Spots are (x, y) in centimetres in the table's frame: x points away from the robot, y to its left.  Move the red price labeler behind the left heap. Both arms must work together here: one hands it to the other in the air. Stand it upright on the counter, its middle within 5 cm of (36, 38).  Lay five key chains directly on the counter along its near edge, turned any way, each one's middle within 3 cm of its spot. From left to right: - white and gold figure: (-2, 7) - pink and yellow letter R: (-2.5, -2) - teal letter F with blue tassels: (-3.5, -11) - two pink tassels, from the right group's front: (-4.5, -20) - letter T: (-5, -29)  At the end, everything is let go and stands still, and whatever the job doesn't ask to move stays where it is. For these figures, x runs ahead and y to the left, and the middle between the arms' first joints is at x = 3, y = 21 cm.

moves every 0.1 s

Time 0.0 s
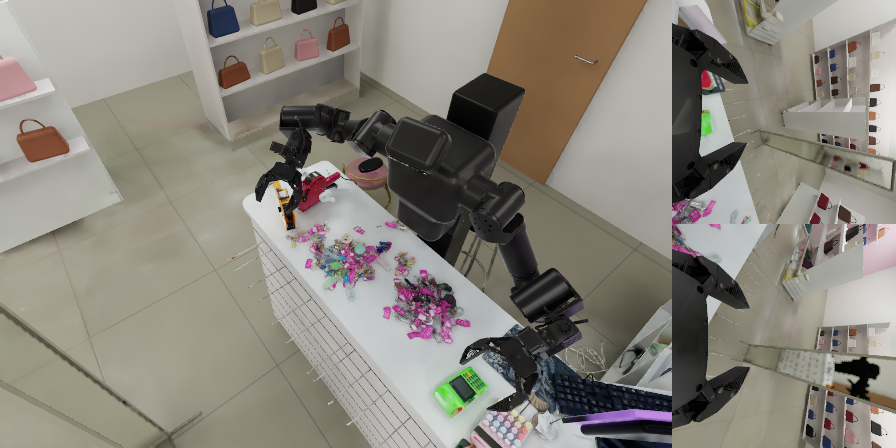C549 R445731464460557428413500549103e502725572 L572734327424558471465500594104e642746398

R503502511501499500500
R505504522501498499500
R505504530501498499500
R506505534502498500500e537496516
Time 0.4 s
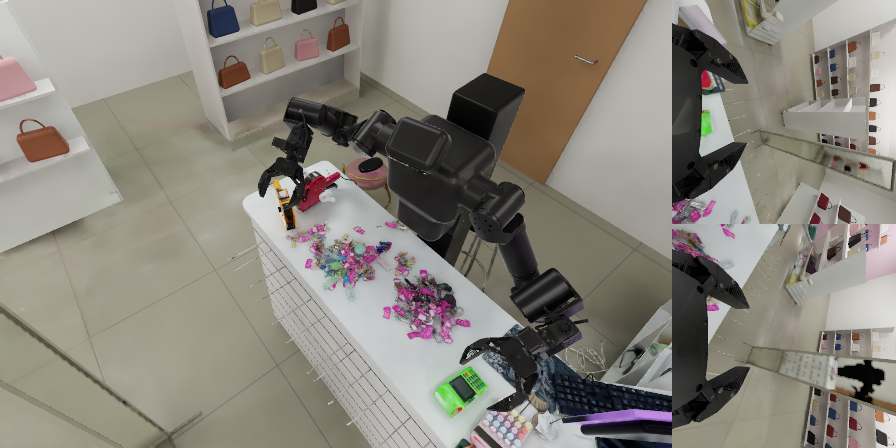C549 R447732473464558427411500545103e509728573 L572734327424558471465500594104e642746398

R506504533502499500500e541485522
R508510535504498498500
R508509536503498499500
R508508535502498499500e546482514
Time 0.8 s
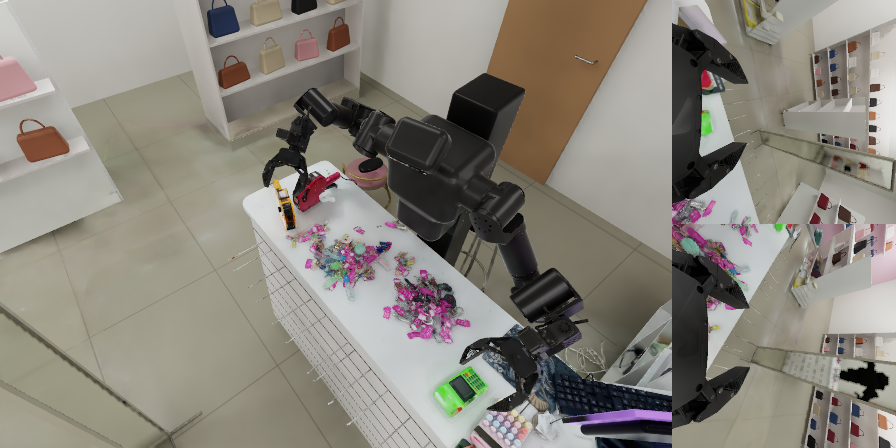C549 R450734487467560427409500541103e526723579 L572734327424558471465500594104e642746398

R510509535503498498500e545477512
R509511538504499498500
R508509536503499498500
R510509535502500498500
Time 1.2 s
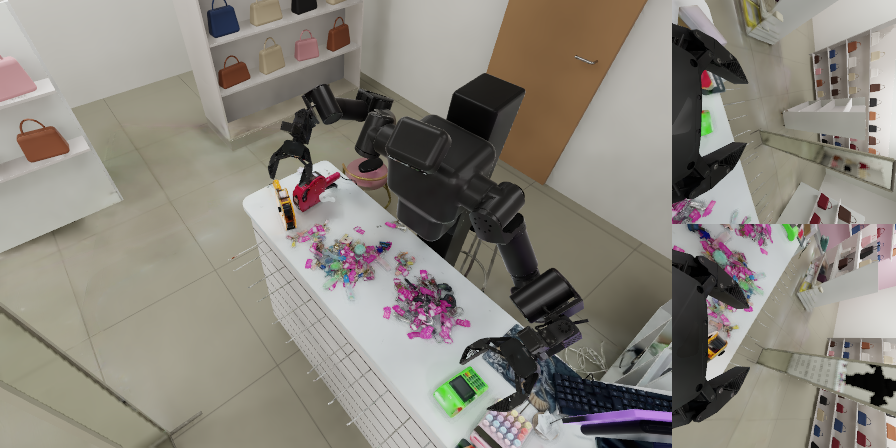C549 R454737500471563428407500538103e543715582 L572734327424558471465500594104e642746398

R510509536503501498500
R511508535503501498500
R512507534502502498500
R513508534502503498500e534483493
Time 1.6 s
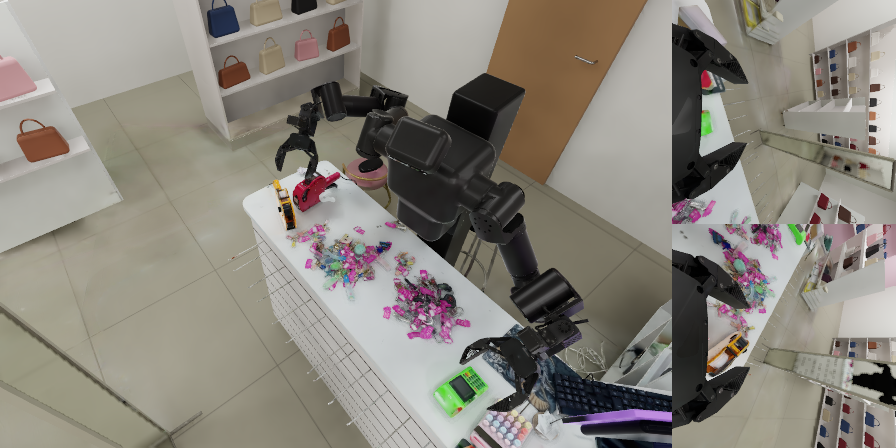C549 R459740514471566430408501539103e556711580 L572734327424558471465500594104e642746398

R513508533503503499500e531482493
R516509534503504498500
R518508533502505498500
R517508531503506498500
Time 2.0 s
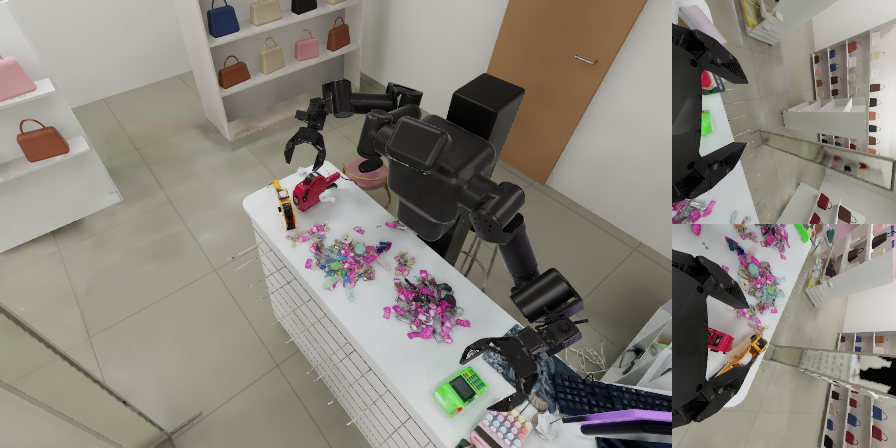C549 R465743527469569434410501544103e569703576 L572734327424558471465500594104e642746398

R519508530503507498500
R521508529502508499500
R520508529502509499500
R531514539505512494500e483336480
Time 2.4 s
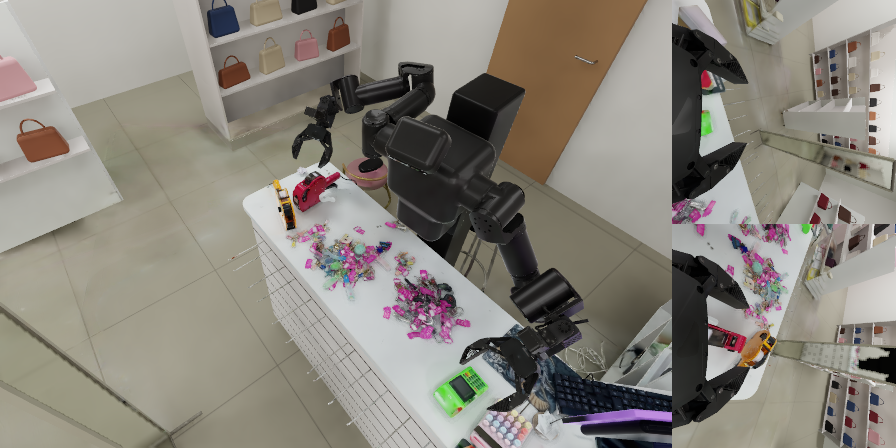C549 R470744535462568438414498551103e576677571 L572734327424558471465500594104e642746398

R536515543506514493500e472371471
R537515541505514492500e473414472
R533514533504511493500
R524510524503509496500
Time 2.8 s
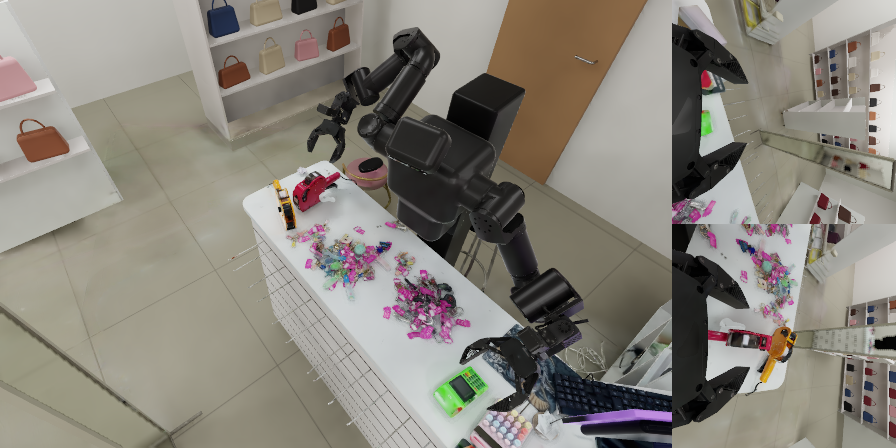C549 R482748549457574448424500565103e569644563 L572734327424558471465500594104e642746398

R519506519502508498500e489480490
R516505515502506499500e489484493
R513505512501504498500
R510504509500503498500
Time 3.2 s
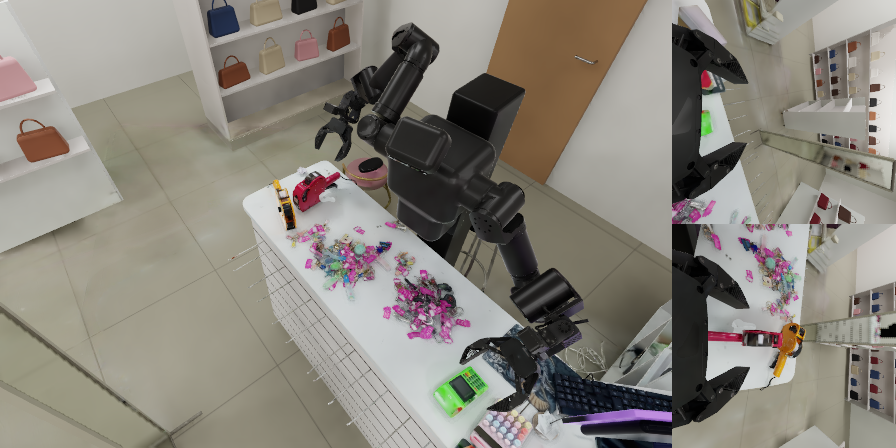C549 R488750554454576453429500570103e566639560 L572734327424558471465500594104e642746398

R507502507501503499500e487490499
R506501506e482487500
R508503506501502498500
R506503506
